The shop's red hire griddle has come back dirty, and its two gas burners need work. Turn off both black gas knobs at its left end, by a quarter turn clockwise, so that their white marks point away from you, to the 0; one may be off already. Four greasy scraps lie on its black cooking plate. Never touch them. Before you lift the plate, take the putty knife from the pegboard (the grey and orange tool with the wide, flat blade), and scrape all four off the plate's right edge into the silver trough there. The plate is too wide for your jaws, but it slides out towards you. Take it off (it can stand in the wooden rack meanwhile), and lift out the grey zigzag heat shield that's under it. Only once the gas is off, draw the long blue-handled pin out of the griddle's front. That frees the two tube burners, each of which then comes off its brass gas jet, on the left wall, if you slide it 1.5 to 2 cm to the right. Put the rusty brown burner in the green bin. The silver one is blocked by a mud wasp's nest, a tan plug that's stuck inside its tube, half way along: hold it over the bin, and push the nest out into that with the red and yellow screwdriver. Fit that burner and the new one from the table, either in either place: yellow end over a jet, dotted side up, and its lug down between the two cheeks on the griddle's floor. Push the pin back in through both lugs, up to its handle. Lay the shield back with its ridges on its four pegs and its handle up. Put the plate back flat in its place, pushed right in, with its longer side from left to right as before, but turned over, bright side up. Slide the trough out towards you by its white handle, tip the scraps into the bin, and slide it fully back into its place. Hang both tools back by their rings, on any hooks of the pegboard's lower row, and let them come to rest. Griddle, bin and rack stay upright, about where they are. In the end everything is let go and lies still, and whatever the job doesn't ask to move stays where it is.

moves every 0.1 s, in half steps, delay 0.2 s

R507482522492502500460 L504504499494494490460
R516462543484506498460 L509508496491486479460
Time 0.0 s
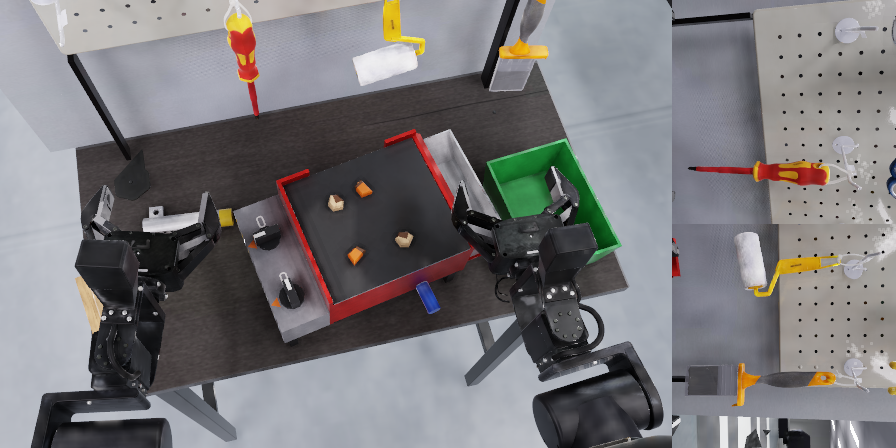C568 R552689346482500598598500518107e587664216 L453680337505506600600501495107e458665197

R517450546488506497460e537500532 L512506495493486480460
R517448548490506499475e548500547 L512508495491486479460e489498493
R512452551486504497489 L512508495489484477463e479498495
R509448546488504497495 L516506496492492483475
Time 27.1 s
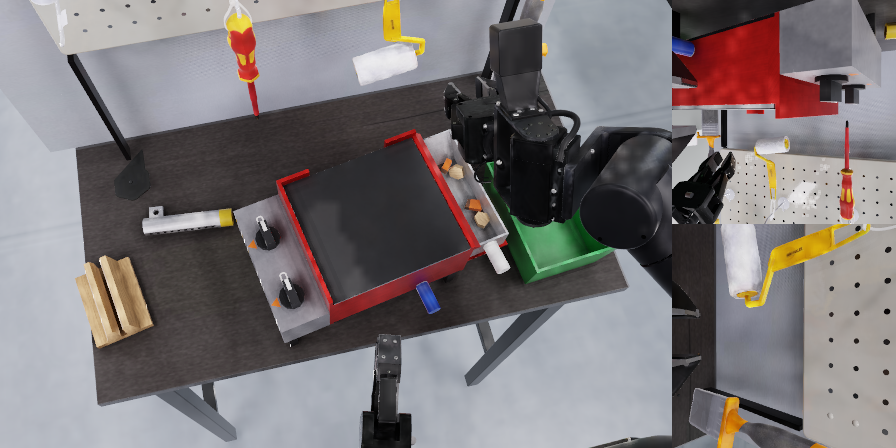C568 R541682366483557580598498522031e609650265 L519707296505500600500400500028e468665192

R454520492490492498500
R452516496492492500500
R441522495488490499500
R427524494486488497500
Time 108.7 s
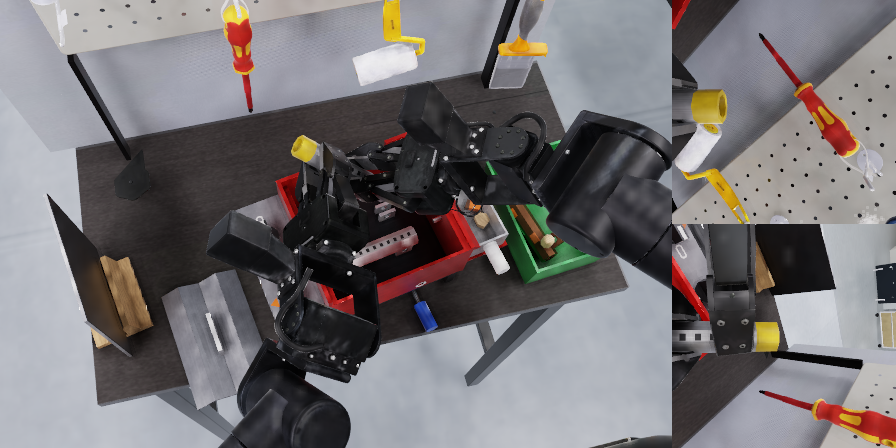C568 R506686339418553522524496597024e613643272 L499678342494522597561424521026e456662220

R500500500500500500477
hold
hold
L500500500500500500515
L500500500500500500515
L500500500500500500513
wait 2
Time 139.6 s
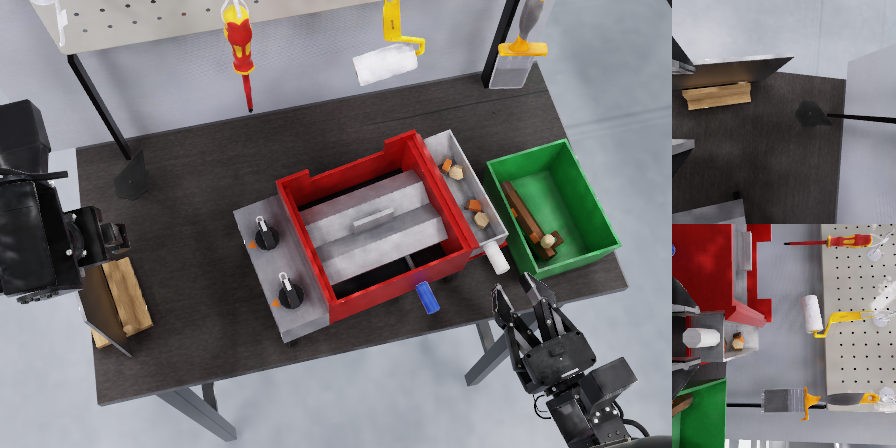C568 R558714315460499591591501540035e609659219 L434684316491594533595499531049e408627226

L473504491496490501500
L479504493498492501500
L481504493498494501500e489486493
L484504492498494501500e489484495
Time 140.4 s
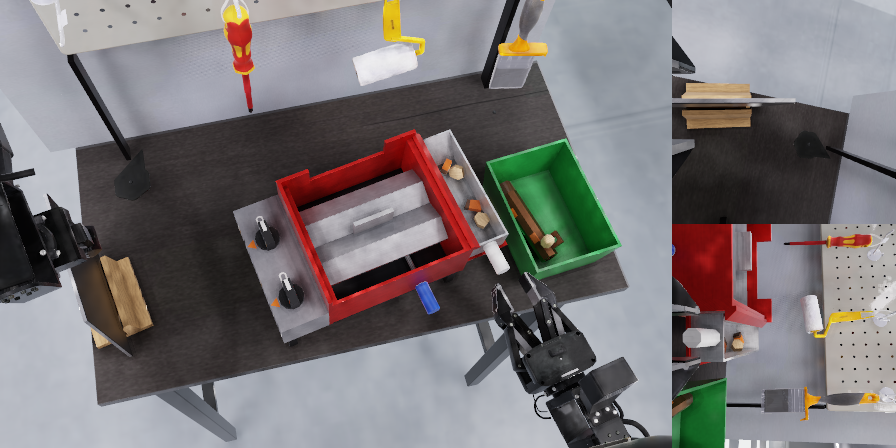C568 R558714315460499591591501540035e609659219 L427685314486595529591500542049e406625223

L499502496
L499502496
L499502498
L499502498
L499502498
L499502498
L499502498
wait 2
R494500517 L497520503
R488500532 L494540509
R483500543 L495550511
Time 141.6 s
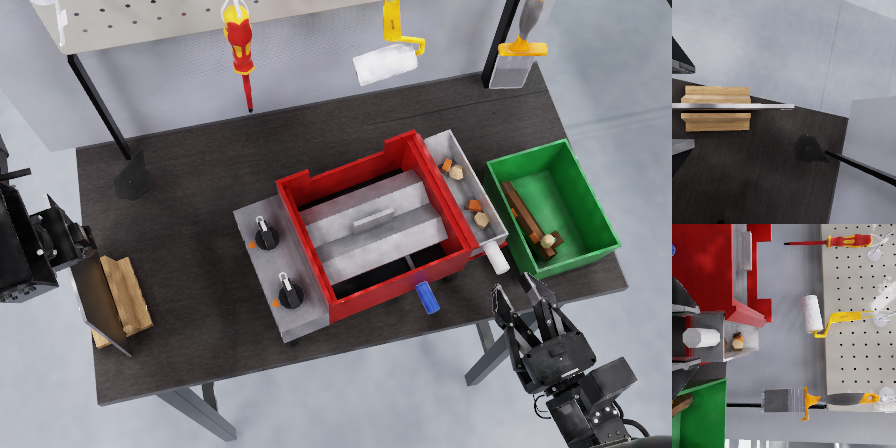C568 R558714316460500591591501540035e609659220 L425685314485595529590501543049e406625223

R479500542 L498550510
R479500542 L498550510498502500500
R479498542 L498550510
R487498526 L499530506
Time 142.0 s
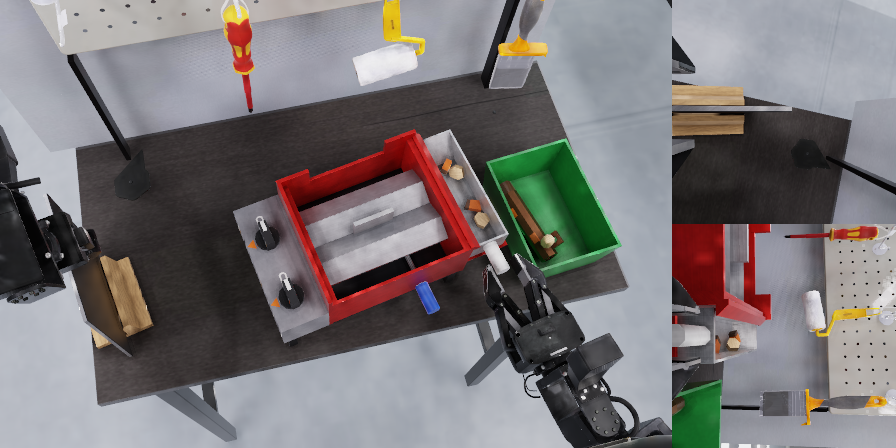C568 R556714323460500592592501540035e606660224 L424694316485594529590501543049e408627225

R493498511 L501508504
R498500501500500500464 L501498502500500500460
R498500501500500500464 L501498502500500500460
R498500501500500500476 L501498502500500500461
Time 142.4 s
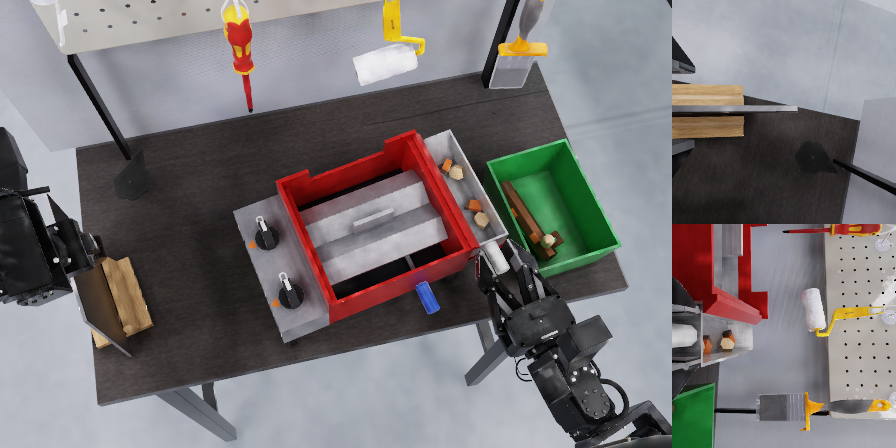C568 R554714327460499592592501540030e604661226 L423700317485595528590501543044e409629226

R498500501500500500484 L501498502500500500480
R498500501500500500484 L501498502500502500495
R498500501500500500484
hold
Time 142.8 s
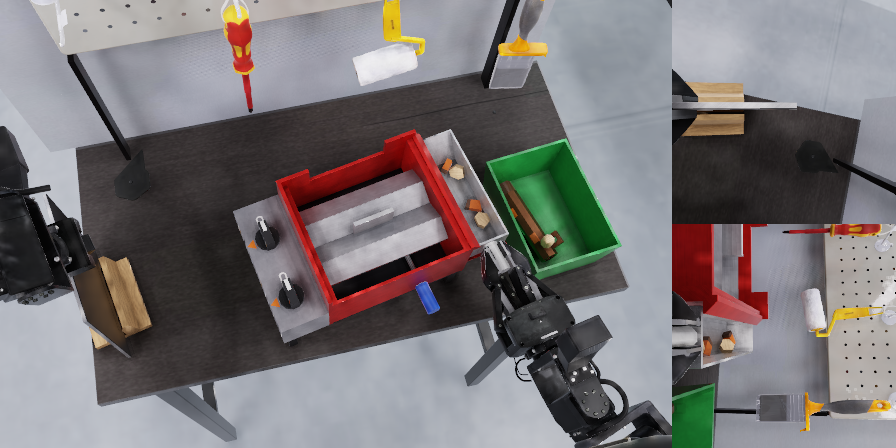C568 R554714327460499592592501540017e604661226 L423700317486595528591501542005e410629227

hold
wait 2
R505500487
R511500474
R520500455 L500480502
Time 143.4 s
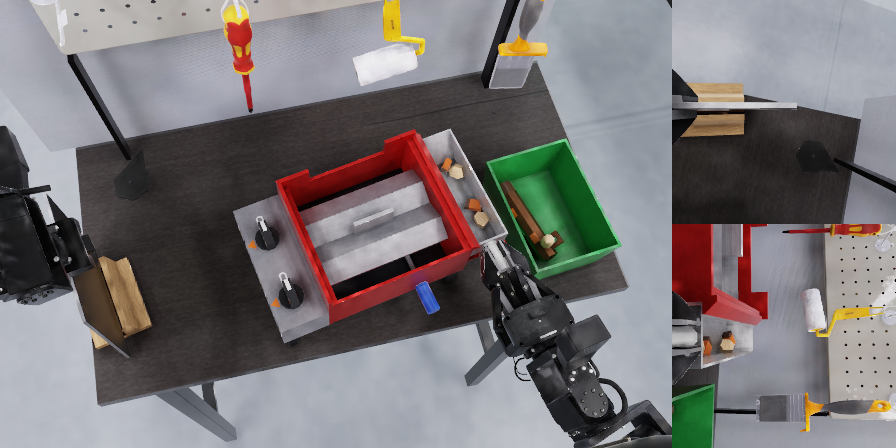C568 R554714327460499592592501540017e604661226 L423700317486595528591502542005e409629227

R526500445 L500460502
R530500438 L499446504
R533500436 L497442505
R538500456 L497434505
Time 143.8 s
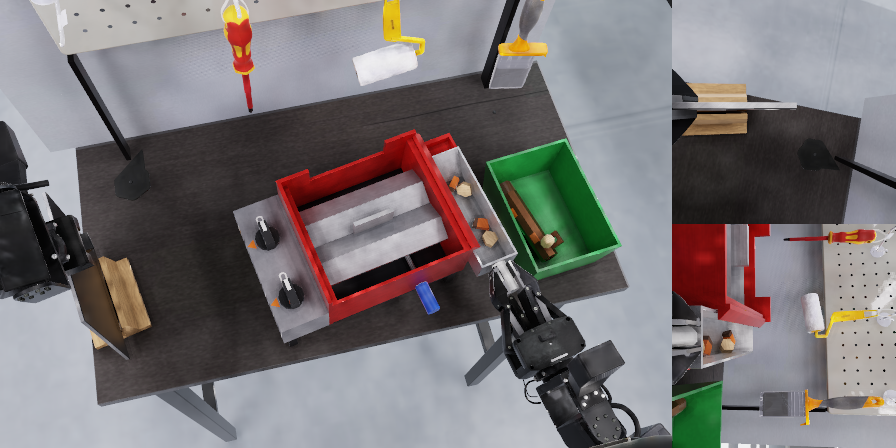C568 R557714318460499592592501540017e607660221 L424696317486595527591502542005e409628227

R541500475 L497424505
R538500487 L497430505
R543494494 L512434501504496501496
R549488500 L530436495
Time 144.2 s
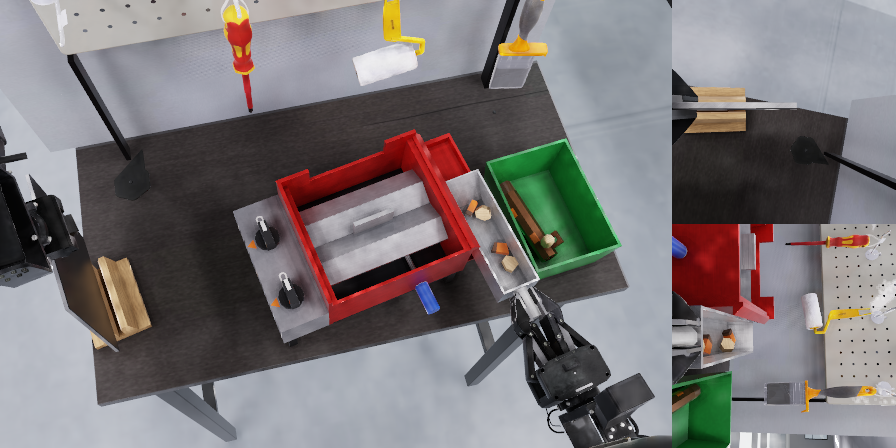C568 R563714311460499592592501540017e611657217 L424684317486595527591502542005e407624227

R550484505 L536440495502496499496
R546486522502502499490 L546456491502494499496e488476499
R548488539502506500490 L559472486502492500496e490478499
R542488544502508500490 L558482484501496502496
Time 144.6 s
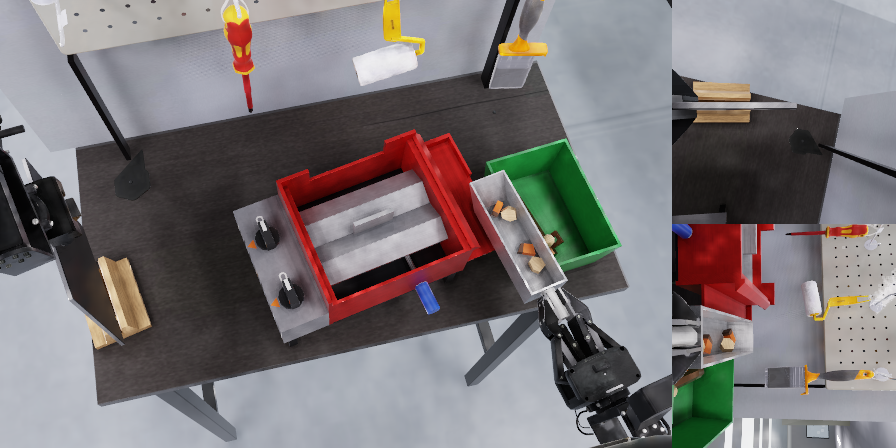C568 R572713311460501592592501540017e616655217 L430673315485595527589501545005e406622227

R537492549502508499490 L560484484502494500496
R538496555502508499490 L567486482500492498496
R536494553502508500490 L567492482499496498496e494474515
R521492530 L562488483500496500496
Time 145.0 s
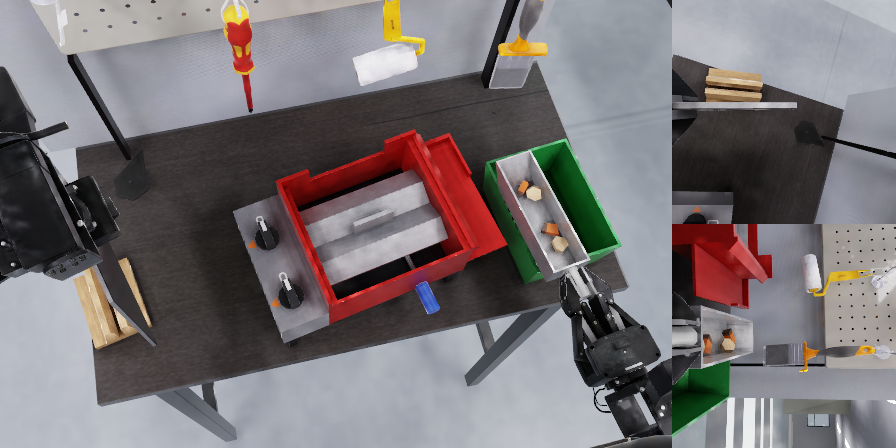C568 R579713319465501594594501535017e617655220 L441669312482595527586502551005e405620228

R508494510 L560480484503492503496
R503496503 L560482484502494500496
R503494505494500523490 L560482484502496500496
R503494505488500547490 L566480486502494500496
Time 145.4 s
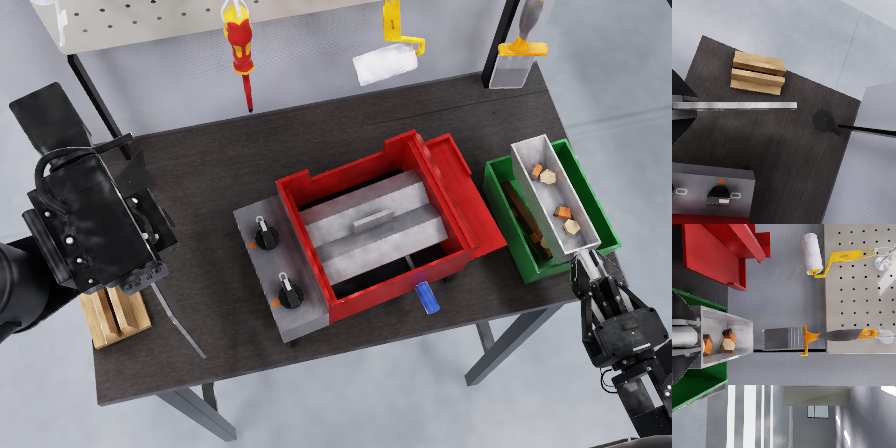C568 R583713324467501595595501533017e616656223 L454668308482595525583501555005e405614232

R496494499488500547490 L561482487502496500496e514446551
R493496496486500548490 L561480489501494502496e521444555
R497496497482500553490 L563480487501492502496
R497494497486498546490 L563482487
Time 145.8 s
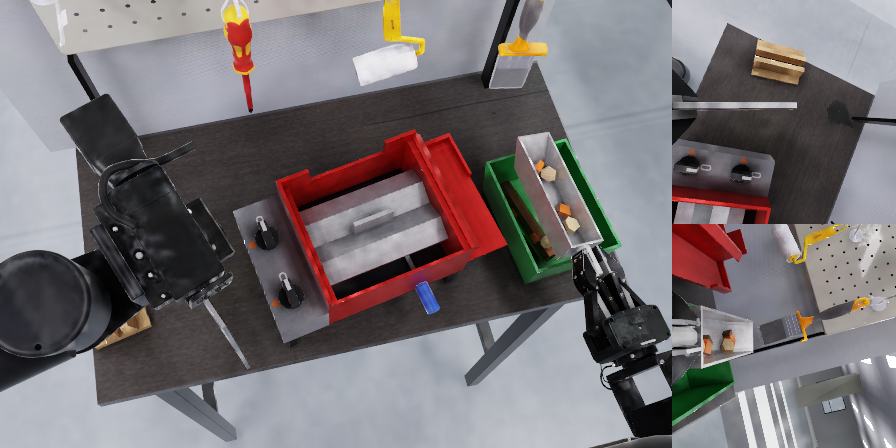C568 R583712325468500595590531530017e615656221 L466666305481595524580501560005e407606241

R500492498484500554490 L535488492
R506492501479500565490 L511494499e508464517
R502490500478500571490 Le503460511
R504490501478500571490 L497494503
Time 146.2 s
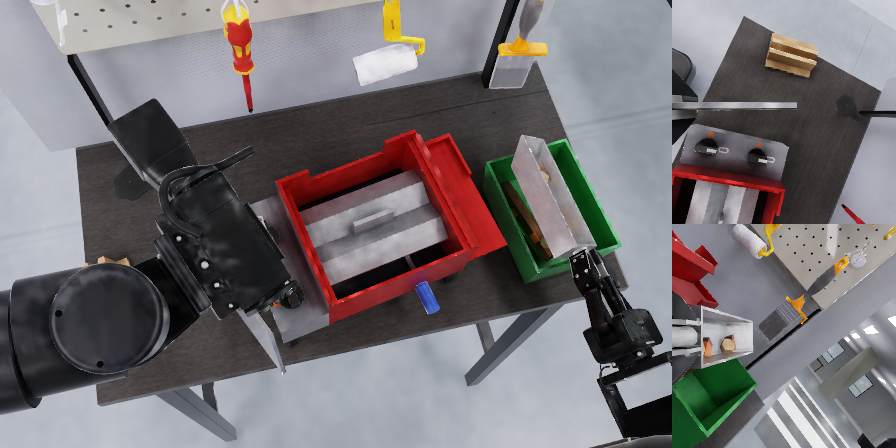C568 R582713325468500595570568523017e617655218 L475664303480595524579501562005e411600249

R504490501480500571490 L499494504
R506492501480500571490 Le504470507
R508492502478500571490 Le508460510
R508492502478500571490 L500492502
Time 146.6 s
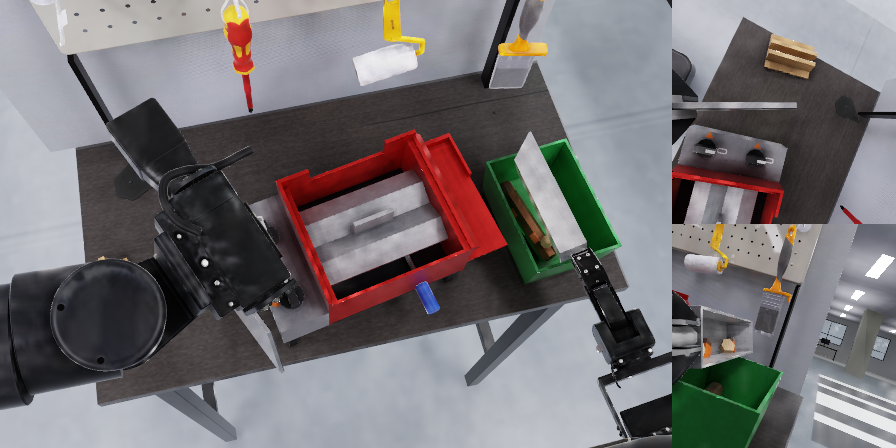C568 R582713324468500595525597508017e620652216 L475664303480595524578501562005e412595250

R508490502480502571490e500500500 L499492504
R508494502478502571490e495504503
R510496502475502572490 Le508464508
R507496506478500571490 Le512456509
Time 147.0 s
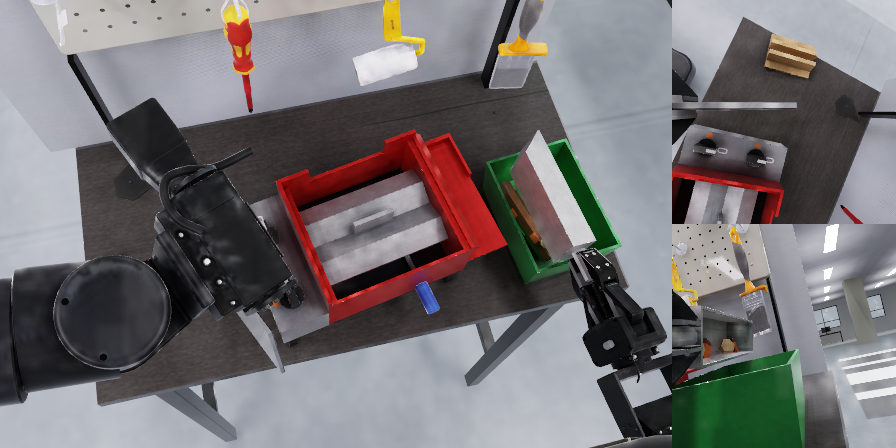C568 R582712324468500595478597493017e621652216 L475663303480595524579501562005e413590251

R506494508490500541490 L497492503
R505496505498502510490 L499494504
hold
hold
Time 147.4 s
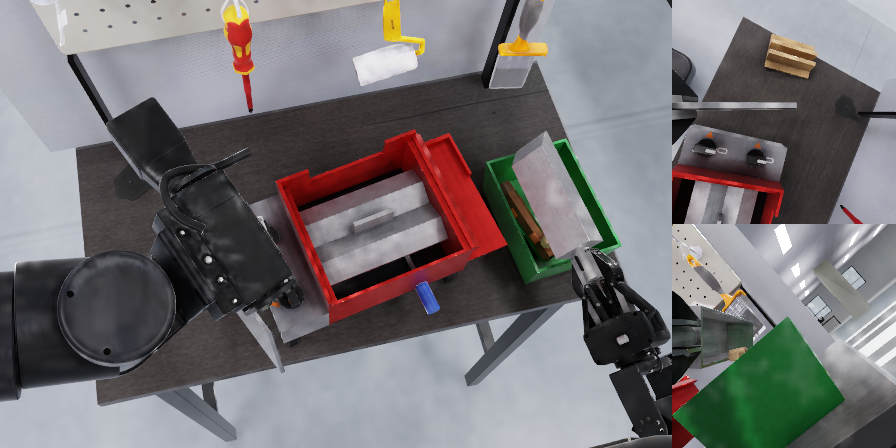C568 R583712324468500595439577479017e620653218 L475663303480595524579501562005e414585252

R504500501515500458490
R504500501529500419490
R506492501534502406490
R502492500534502406490e484504475 Le505482503
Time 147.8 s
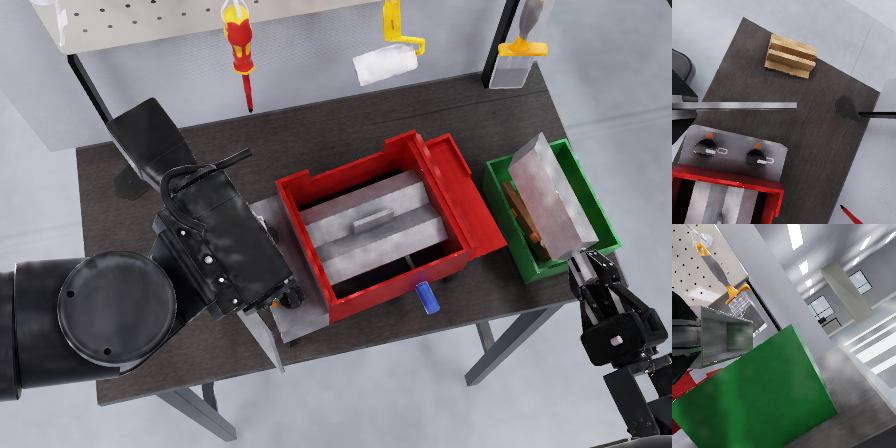C568 R582713324468501595456589484017e620653217 L475663303480595524579501562005e414585253

R499494498534500406490e476510480 Le507480504
R500498498532502407490
R504496501532502405490
R498500500532500405490
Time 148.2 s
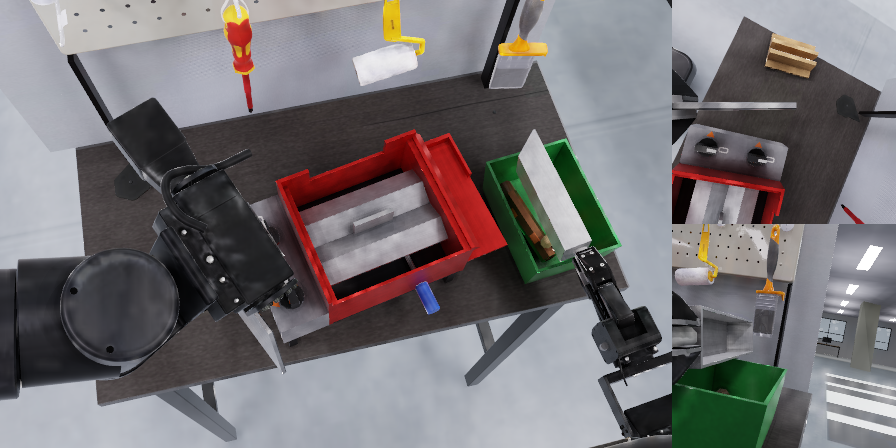C568 R583712325468500595526596509017e617653214 L475663303480595524579501562005e415583253

R498498501534500406490
R500500502534500406490
R500500502534500406490
R503498505534502406490
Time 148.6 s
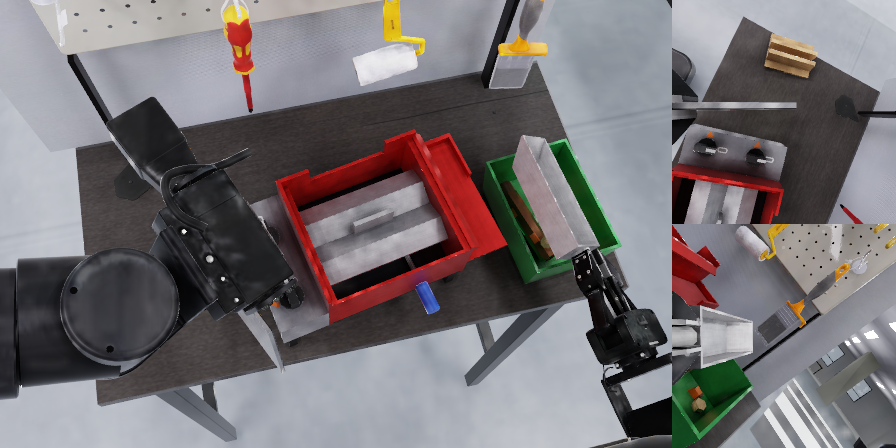C568 R583712324468500595576559526017e615655216 L475663303480595524579501562005e415582253

R488490482520496445490 Le505488503
R475478459508490484490 Le505488503
R475482459502490499490e511488466
R472492464500494500490e499494471
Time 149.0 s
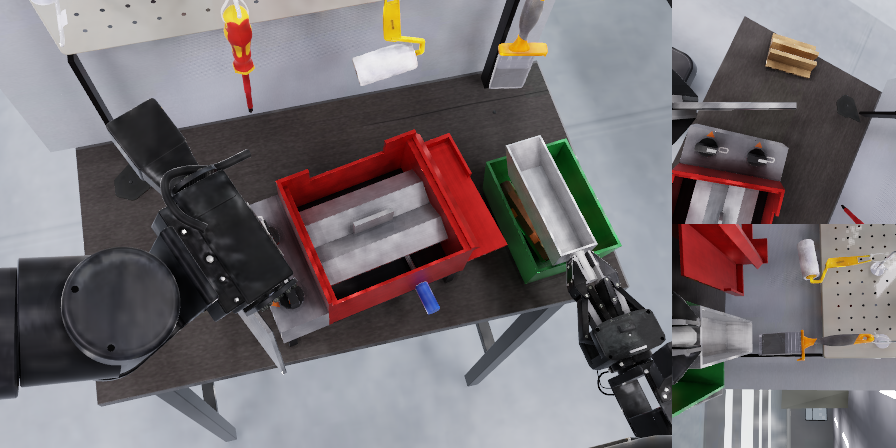C568 R581712323466500594594501534017e614656220 L475663303480595524578501562005e415582253

R468494471500496500490
R468492473
R480496480500496502490
R480498489
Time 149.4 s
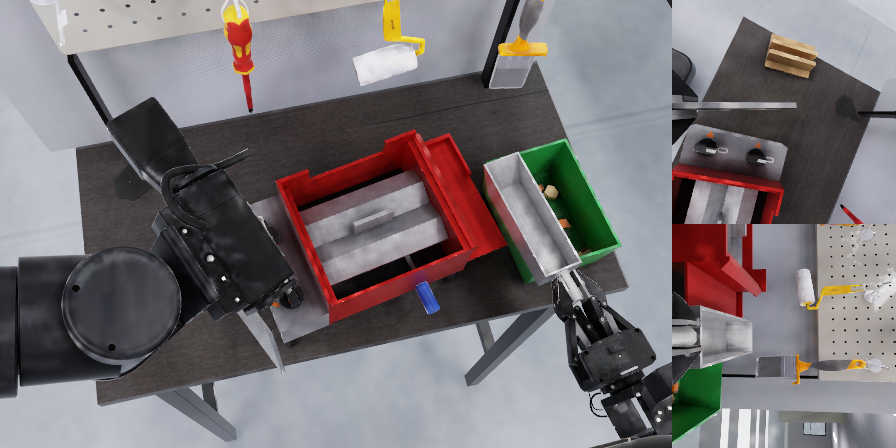C568 R574709315461500592592500539017e615655214 L475663303480595524579501562005e415581253

R479500493
R477500494
R483500496
R484498498
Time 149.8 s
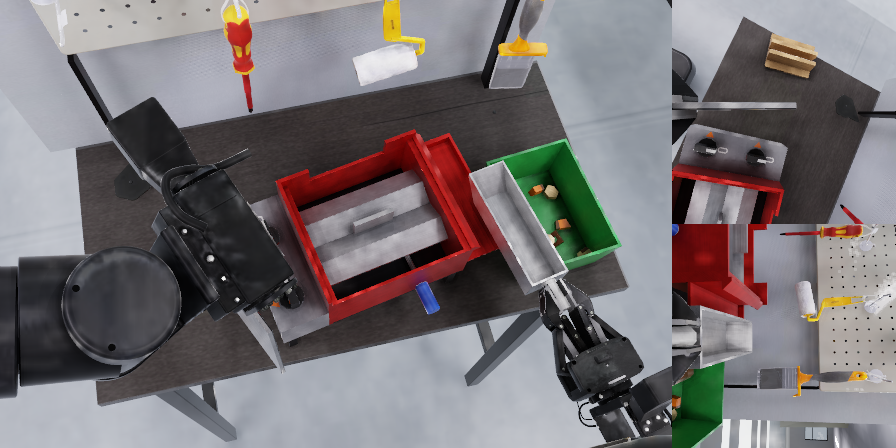C568 R570710313459500591591500541017e614655213 L475663303480595524579501562005e415581253

R486498498
R484498498
R486498498
R492498500
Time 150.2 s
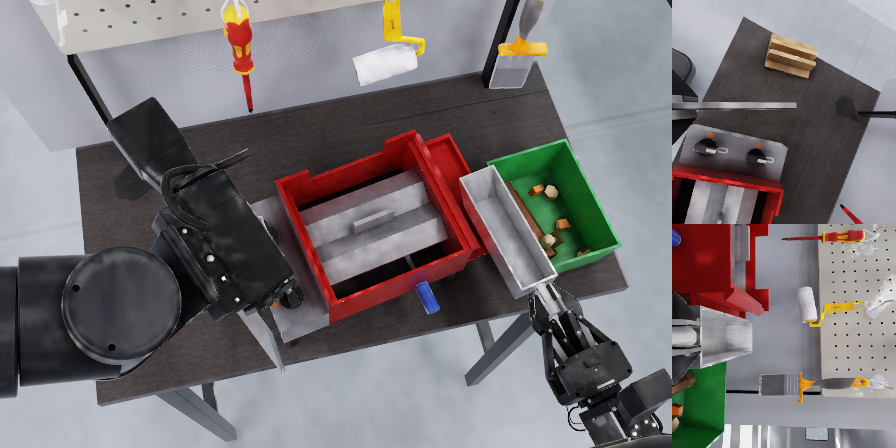C568 R567710312459500591591501541017e613655212 L475663303480595524579501562005e415581253

R498496501
R500496502
R500496502
R500496502
